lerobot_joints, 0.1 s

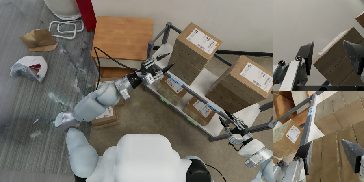R joints -123 63 118 125 35 29 -69, 256 -396 639, 83 47 -30, 45 -25 86, 47. L joints 16 -60 1 -128 -22 29 18, 433 -108 845, 46 -86 24, -58 -49 -65, 47. Camera 46 26 1519, 34 0 -94, 3 -100 1
{"right_j1.pos": -123.2, "right_j2.pos": 62.7, "right_j3.pos": 117.7, "right_j4.pos": 125.3, "right_j5.pos": 35.1, "right_j6.pos": 28.7, "right_j7.pos": -68.6, "right_grip.pos": 46, "left_j1.pos": 15.6, "left_j2.pos": -59.9, "left_j3.pos": 1.5, "left_j4.pos": -128.5, "left_j5.pos": -21.9, "left_j6.pos": 28.7, "left_j7.pos": 17.8, "left_grip.pos": 46}

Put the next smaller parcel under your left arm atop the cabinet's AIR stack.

{"right_j1.pos": -121.8, "right_j2.pos": 59.8, "right_j3.pos": 107.3, "right_j4.pos": 129.3, "right_j5.pos": 28.7, "right_j6.pos": 25.5, "right_j7.pos": -63.6, "right_grip.pos": 47, "left_j1.pos": 29.6, "left_j2.pos": -54.4, "left_j3.pos": -7.6, "left_j4.pos": -130.7, "left_j5.pos": -26.2, "left_j6.pos": 20.1, "left_j7.pos": 16.0, "left_grip.pos": 46}
